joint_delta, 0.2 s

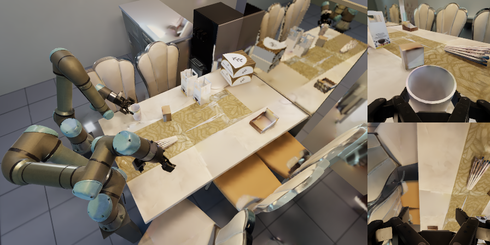R joints 45 -128 111 -95 -71 -41, 371 -348 414, 47 0 -88, -2 100 -1, 88. L joints 101 -64 146 -212 -139 -137, 434 303 93, 55 -67 -50, -77 -64 0, 77. Camera 204 -728 1212, 34 51 -79, 84 -55 0

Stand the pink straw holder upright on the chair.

L498502500503504501511
